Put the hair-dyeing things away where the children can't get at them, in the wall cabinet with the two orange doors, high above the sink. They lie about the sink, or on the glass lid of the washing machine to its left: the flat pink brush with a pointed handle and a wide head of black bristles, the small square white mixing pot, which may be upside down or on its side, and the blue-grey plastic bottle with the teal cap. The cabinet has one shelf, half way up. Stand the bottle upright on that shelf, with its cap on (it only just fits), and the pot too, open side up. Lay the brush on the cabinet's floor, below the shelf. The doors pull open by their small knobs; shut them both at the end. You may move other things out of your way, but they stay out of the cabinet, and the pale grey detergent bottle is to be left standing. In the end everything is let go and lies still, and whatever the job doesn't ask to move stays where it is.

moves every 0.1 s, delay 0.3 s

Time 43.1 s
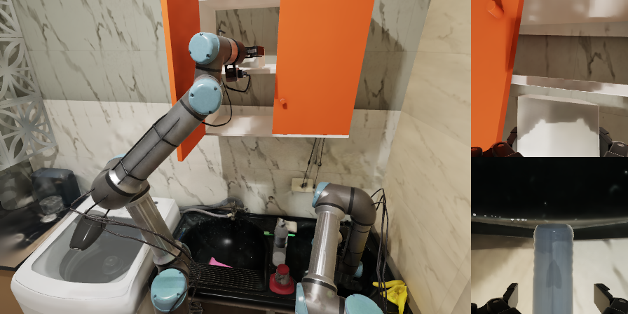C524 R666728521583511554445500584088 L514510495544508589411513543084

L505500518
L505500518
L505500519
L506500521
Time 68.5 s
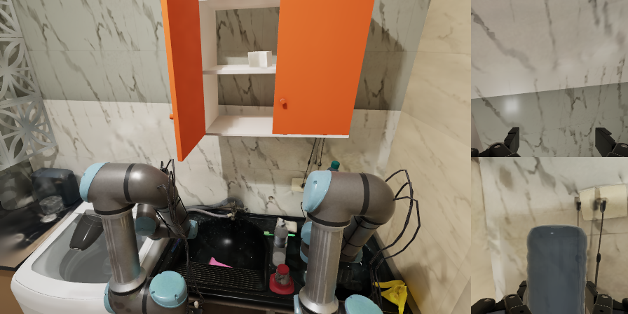C524 R604653494547494588412491546066 L406621507489452587401504490088

R449454467504486498490
R449450468504485498490
R444443467504483498490
R440435468504481498490
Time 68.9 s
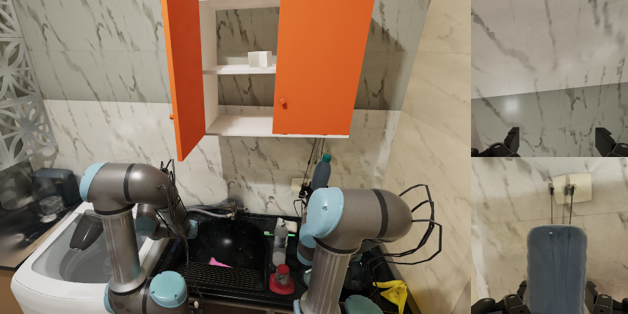C524 R590641486535490593406491534066 L406621507489452587401504490088

R453447476503485498490
R453444478503484498490
R453439481503483498490
R449431483503482497490
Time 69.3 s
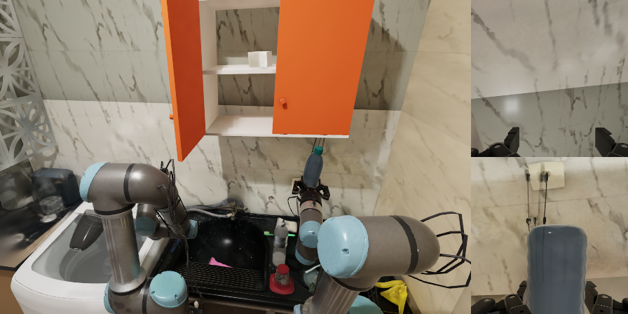C524 R577628479522486597403492521066 L406621507489452587401504490088

R446423485502481497490
R458439489501485498490
R458437490501485498490
R457434492500484498490
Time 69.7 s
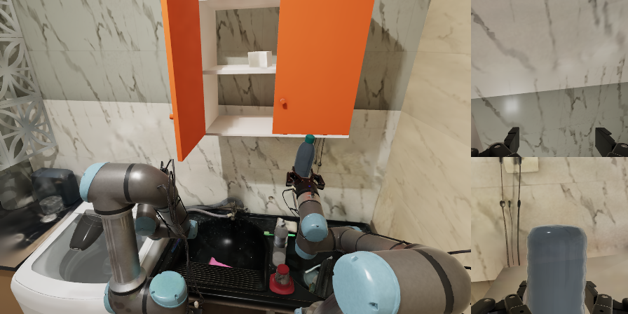C524 R566614475508484598400493507066 L406621507489452587401504490088

R454426493499483497490
R463440494499486498490
R461436495499486497490
R460432496499485497490
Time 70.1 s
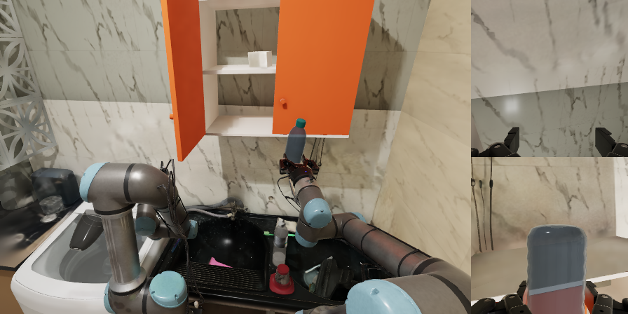C524 R555598473495483598400495494066 L406621507489452587401504490088

R457424499498484497490
R454417500498483497490
R464435501498487498490
R464434505497487498490
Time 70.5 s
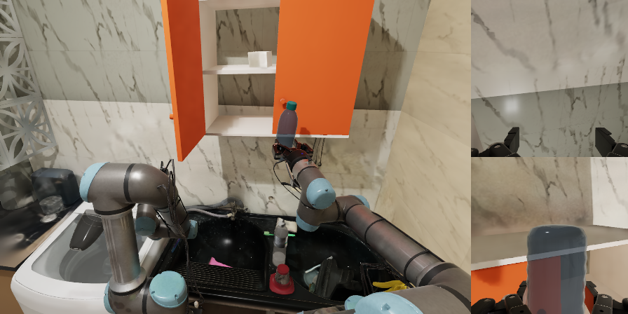C524 R545582472482484597402497482066 L406621507489452587401504490088

R464432508497488498490
R462424513496487497490
R460418518496487497490
R469436515496490497490
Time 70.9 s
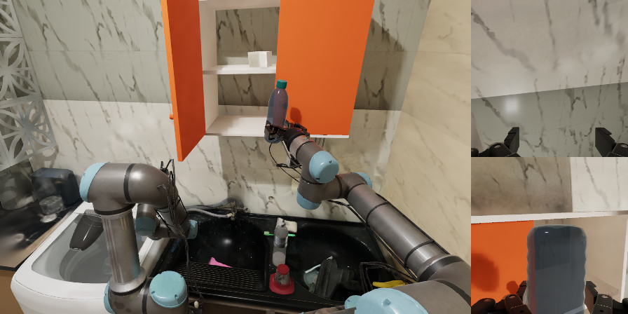C524 R536564473470486595405499470066 L406621507489452587401504490088

R468435518496492497490
R467433520496493497490
R462427523496495497490
R457422526495496497490
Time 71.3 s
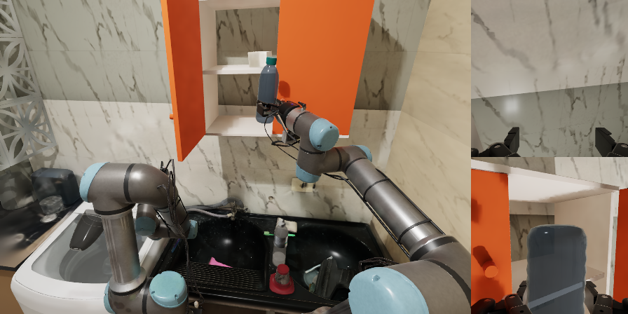C524 R527546477461490592408500461066 L406621507489452587401504490088

R466439521496498498490
R463440524496501497490
R460440527496503497490
R459442532496506496490
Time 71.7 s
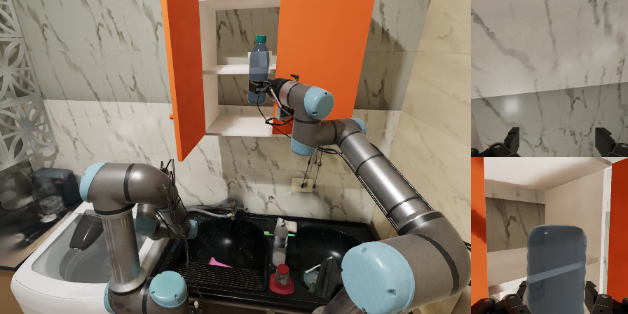C524 R519529482456494590410500456066 L406621507489452587401504490088

R459444536496508496490
R466456533497507496490
R474467529498507497490
R483480520499505498490
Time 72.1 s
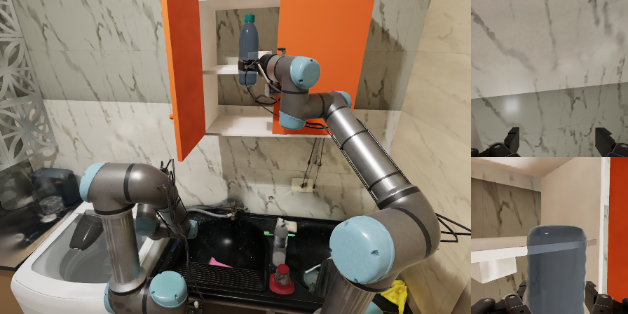C524 R510514489458498591409501458066 L406621507489452587401504490088

R490489513499503499490
R494495508
R497499505
R498500503
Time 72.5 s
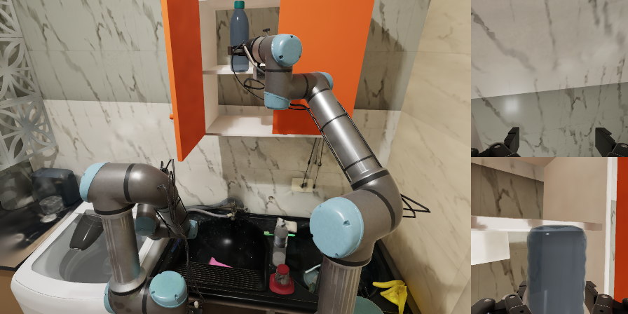C524 R504505496463501593407502463066 L406621507489452587401504490088

R498501502
R499501502
R499501501
hold
